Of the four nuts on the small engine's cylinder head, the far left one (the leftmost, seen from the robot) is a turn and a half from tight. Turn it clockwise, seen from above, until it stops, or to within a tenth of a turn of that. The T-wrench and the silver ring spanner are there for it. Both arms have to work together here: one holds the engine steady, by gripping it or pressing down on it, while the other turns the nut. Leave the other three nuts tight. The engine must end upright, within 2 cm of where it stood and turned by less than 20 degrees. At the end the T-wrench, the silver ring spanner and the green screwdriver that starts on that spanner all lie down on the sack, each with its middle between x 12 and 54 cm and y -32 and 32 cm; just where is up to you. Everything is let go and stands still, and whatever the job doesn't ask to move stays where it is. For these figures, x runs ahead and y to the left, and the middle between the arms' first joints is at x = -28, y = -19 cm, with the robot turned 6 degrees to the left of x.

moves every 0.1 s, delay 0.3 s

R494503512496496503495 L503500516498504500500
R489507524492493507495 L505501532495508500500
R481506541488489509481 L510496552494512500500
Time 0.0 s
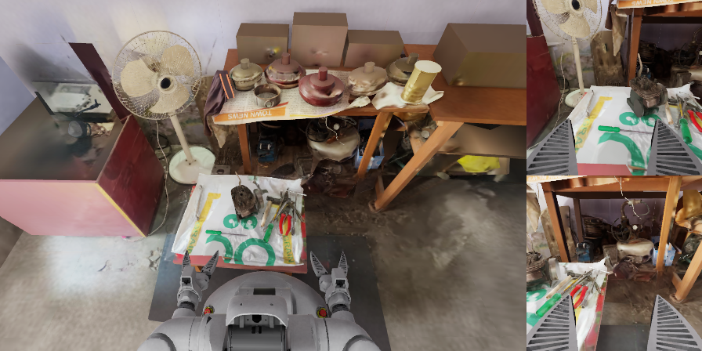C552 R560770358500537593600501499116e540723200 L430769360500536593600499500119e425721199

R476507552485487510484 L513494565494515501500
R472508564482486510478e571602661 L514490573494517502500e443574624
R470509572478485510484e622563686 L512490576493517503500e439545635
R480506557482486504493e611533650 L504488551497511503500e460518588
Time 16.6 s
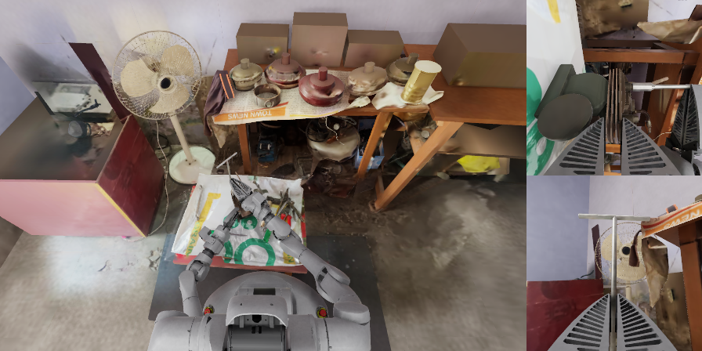C552 R454754443430478568569501572007e551755313 L460793425546501589499400501023e428766270

R500500500500499501530
R500500500500499501530
R502498500501500501522
R501495500501500501506
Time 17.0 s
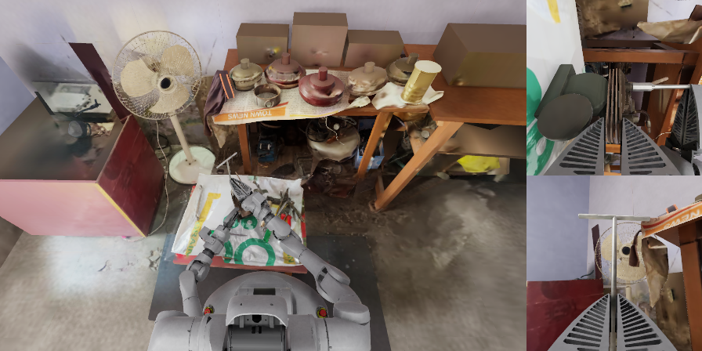C552 R454755443429479567569501573014e551755313 L460793425546500589499400501023e428766270

R500497500
R500498500
hold
hold
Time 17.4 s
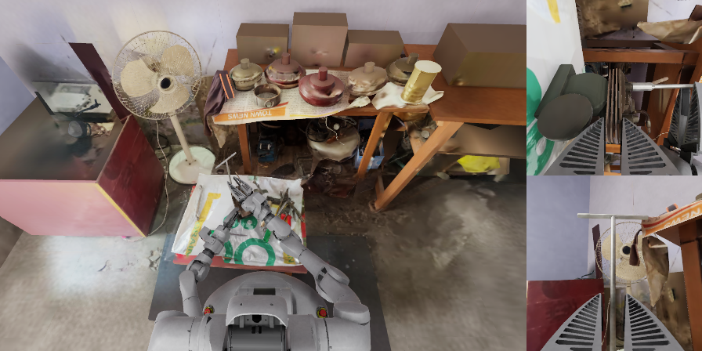C552 R454755443429478567569501573032e551755313 L460793425546500589499400501023e428766270

hold
R510500492500501499500 L500499500
R519502483 L500500500
R527503472501503492506
R519502480501504492506
R521498475502504489505
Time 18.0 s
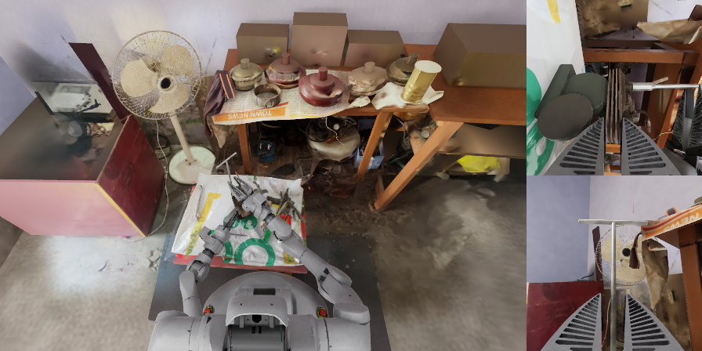C552 R457753440430478567569500572032e557755310 L460793425546500589499400501023e428766270

R518486473503507480508
R512487481502505483508
R510479482503506481506
R509482489503505485500e520491498
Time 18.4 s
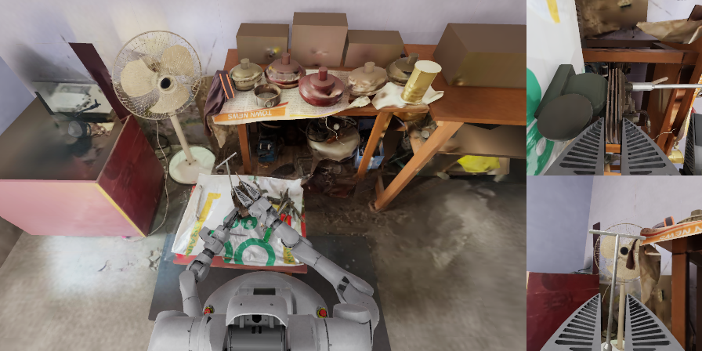C552 R465749431432488573574485566036e575755304 L460793425546500589499400500023e428766270

R504474491506503480507e514486510 Le493499499
R501485493504503480507 Le493499499
R501471494507503477506
R503475496506503480505
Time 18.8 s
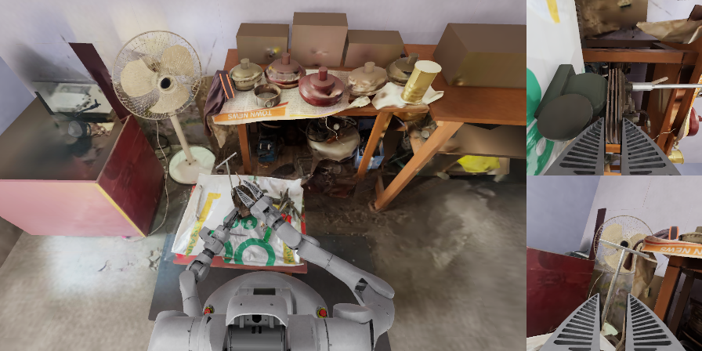C552 R468742425435502576571465561039e586749305 L460793425546500589500400500023e428766270

R502469497511500469506
R500469498516497456505
R501457504521493452505
R501453508522489453500
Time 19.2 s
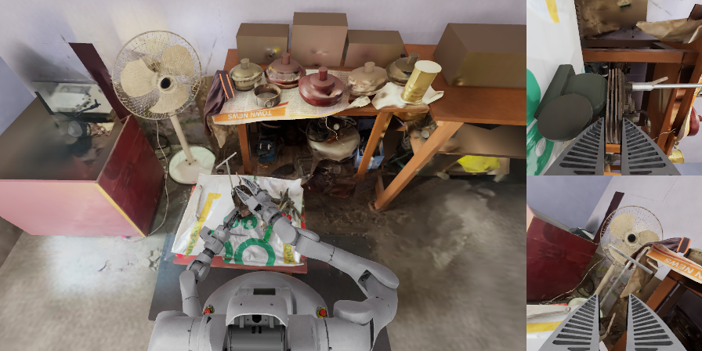C552 R467735422440518578554437556041e589737317 L460793425546500589500400500023e427766270

R501453511523485454500
R501454513524482452500e505390526
R501455515525479451500e502398512
R498458513524477454500
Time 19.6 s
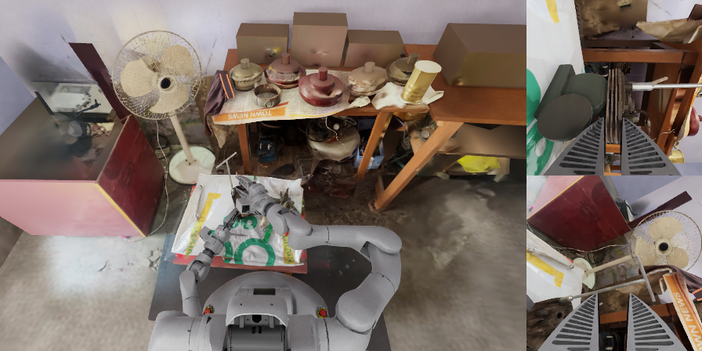C552 R466728421446538575493409540042e590707335 L460793425546500589500400500023e427766270

R495465511522474458500
R494472509520472459500
R496480508520470459500
R495484508520469460500
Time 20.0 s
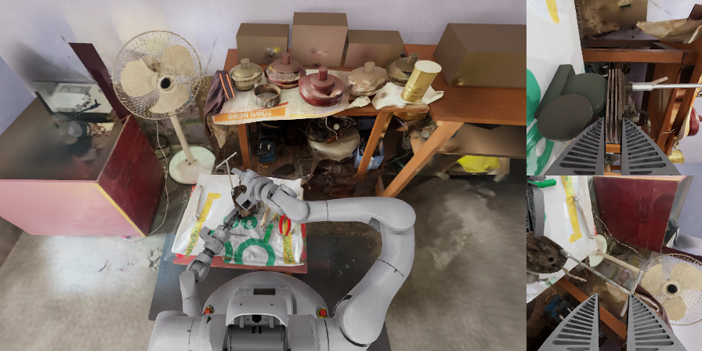C552 R466716426450550571429430499042e589673340 L460793425546500589500400500023e427766270

R495488507519466462500e473469502
R494490506518465464500e470476504
R495496505518464466500
R494498504518463468500
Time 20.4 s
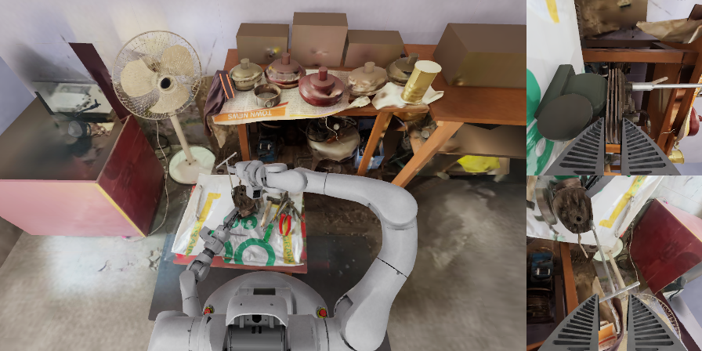C552 R463710429450559564415484449042e581656339 L460793425546500589500400500023e427766270

R493500504517467474500
R497503502511478483500
R495502502512474482500
R492501505517465480500
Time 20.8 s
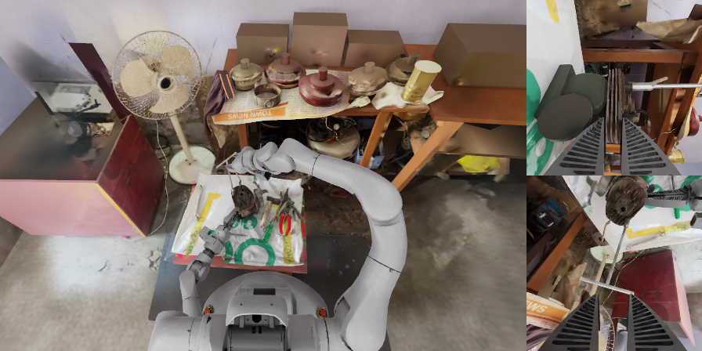C552 R460708431448566554456534417042e572648340 L460793425546500589500400500023e427766270

R493502501511475487500e498504503
R492504500512474487500e498509505
R490509503518462483500
R489514502520457483500
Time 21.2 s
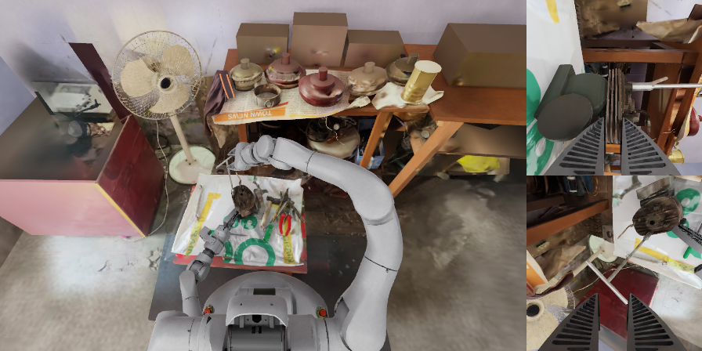C552 R458708433445570546499555416042e568648341 L460793425546500589500400500023e427766270

R491513501514468489500 Le494499499
R494513499508480493500 Le494499499
R499510499504491496500
R501507498501497499500
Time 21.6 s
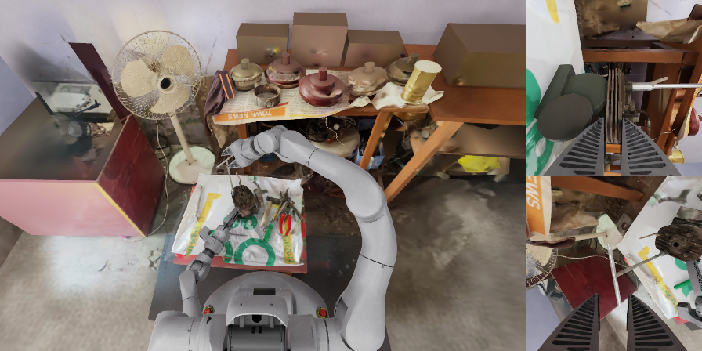C552 R454710434439571535549569447042e567653343 L460793425546500589500400500023e426766270

R502505499
R502505500
R502505500
R502505500
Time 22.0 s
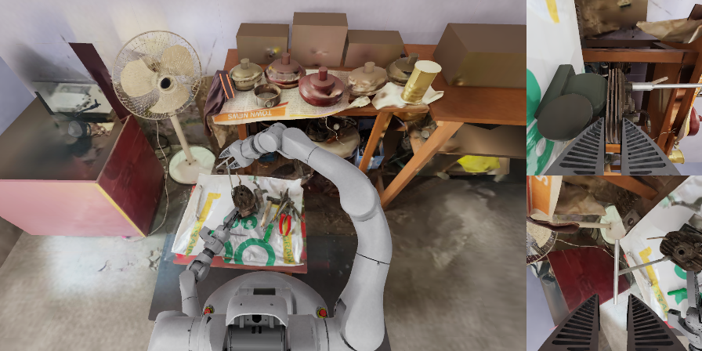C552 R453711434438571533555569454042e565656345 L460793425546500589500400500023e426766270

R502503500
R501502500
hold
hold
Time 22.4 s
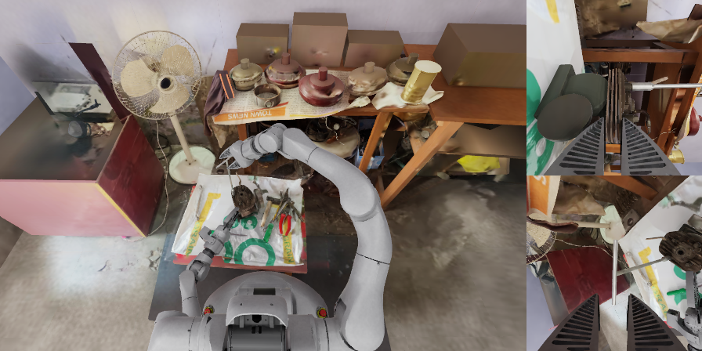C552 R453712434438572533555569454042e565656345 L460793425546500589500400500023e426765270

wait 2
R494509505499501499494
R487517510498503499494
R481523510498502500491
R478524509498500501495
R480521507499499501495
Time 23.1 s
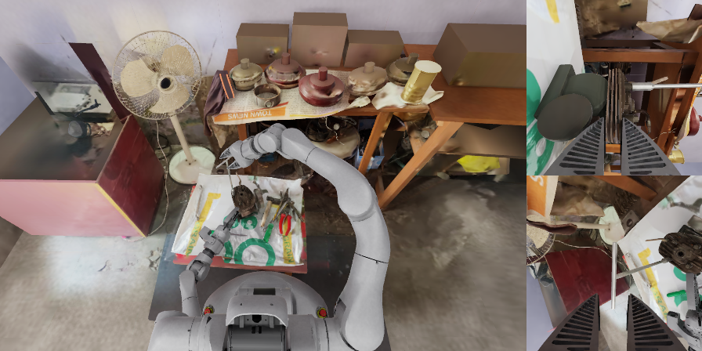C552 R452716437440573533555568452038e562659346 L460793425546500589500400500023e426765270

R483518504
R487510502500500500494
R490505501500500500495
R495501502500500500470
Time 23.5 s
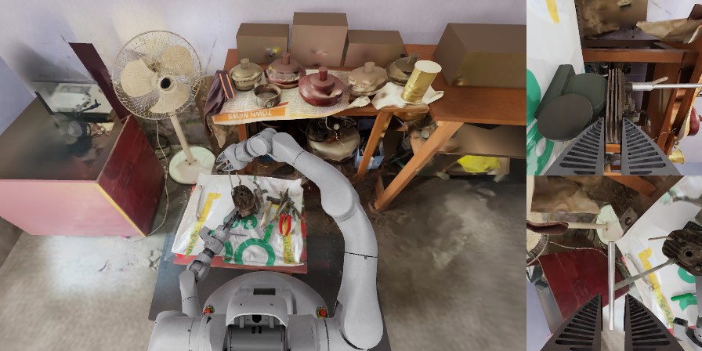C552 R446724441440573532555568451032e554665349 L460793425546500589500400500023e426765270

R497500500500500500472
R498499498500500500491
R498499498500500500491
R498499499500500500491
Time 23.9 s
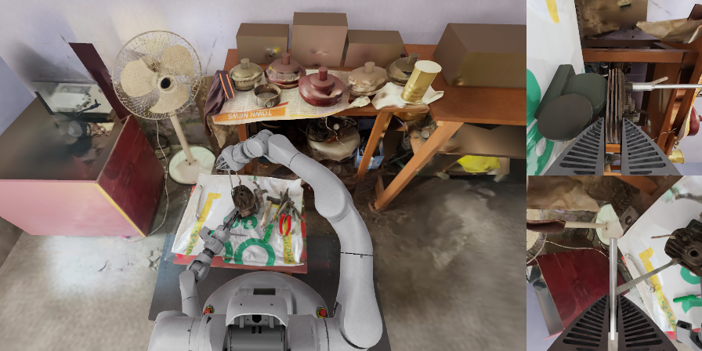C552 R444726441440573533555568451010e552668350 L460793425546500589500400500023e426765270

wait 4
R498501501497505503491
R495503503494511506491
R493503505488518510491
R493503507484523512491
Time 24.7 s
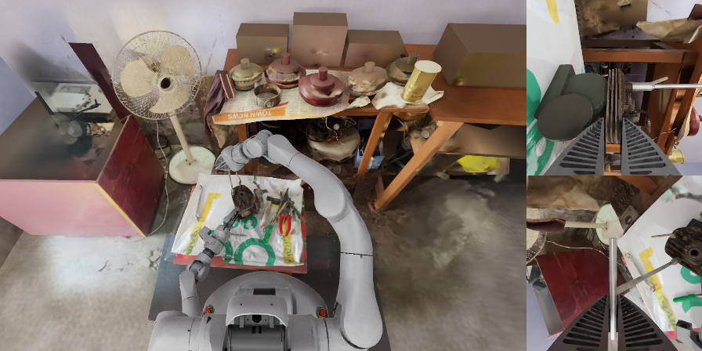C552 R443726442440572534553568449010e551668350 L460793425546500589500400500023e426765270

R494503509483525514490
R494503508484524514490
R497504508485525514490
R498504507485526514490
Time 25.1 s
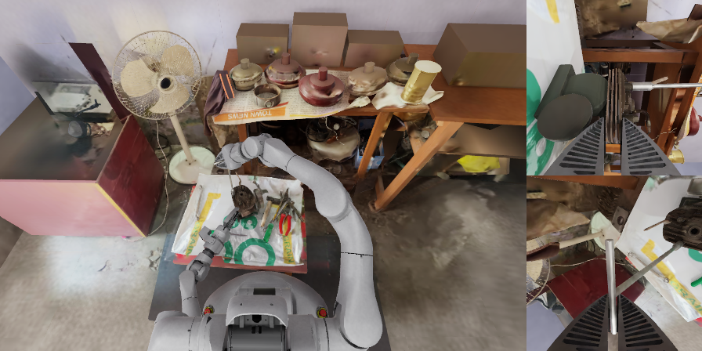C552 R441725446439569540521562424011e551669350 L460793425546500589500400500023e425765270

R500504507485526514490
R502505508485526514490
R504505508486525515490
R505505507486525515490
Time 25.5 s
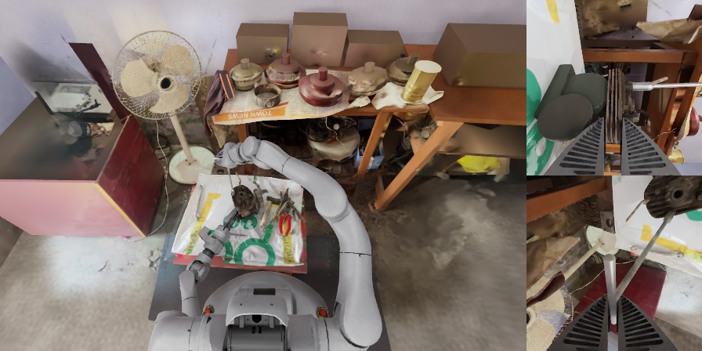C552 R441725451442565548478544413011e548672350 L460793425546500589500400500023e425765270

R507506507485525516490
R508506507486525516490
R509507506485525515490
R510508506484525515490
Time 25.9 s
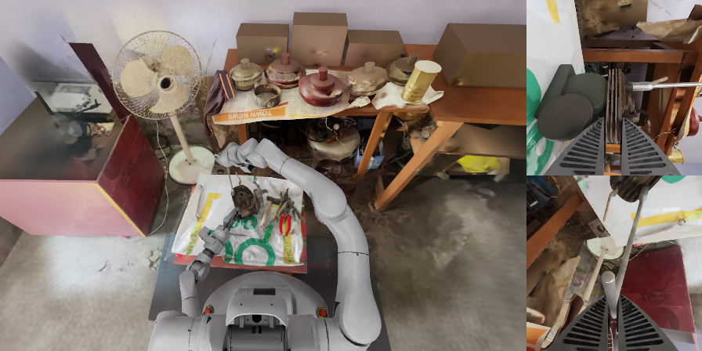C552 R442724454446563556439517423011e545677351 L460793425546500589499400500023e425765270

R509508505485525515490e489524499
R509508504485525514490e489525499
R509510502485526515490
R508508501486526515490
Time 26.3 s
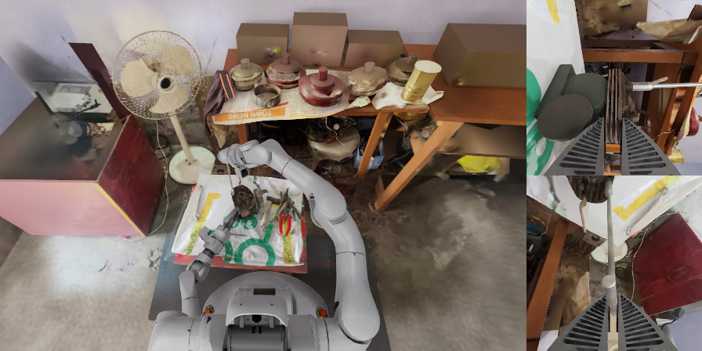C552 R446724457454563562414487450011e542684351 L460793425546500589499400500023e425765270

R508508499487526516490
R508507498487526516490
R508507496486525516490
R508507495486525517490
